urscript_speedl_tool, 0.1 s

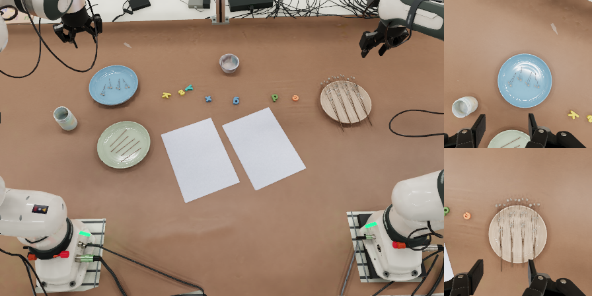R 486 861 769, -7 100 4, 98 6 17, 59. L -451 830 796, -13 98 11, 91 7 41, 58. Camera 1154, -1 90 44, 100 1 0

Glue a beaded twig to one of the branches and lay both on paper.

speedl(in_tool([-0.130, -0.051, 0.211, 0.03, 0.40, -0.13]), a=5) # right
rq_move(133) # right
speedl(in_tool([-0.035, 0.121, 0.231, 0.14, 0.37, -0.31]), a=5) # left
rq_move(144) # left
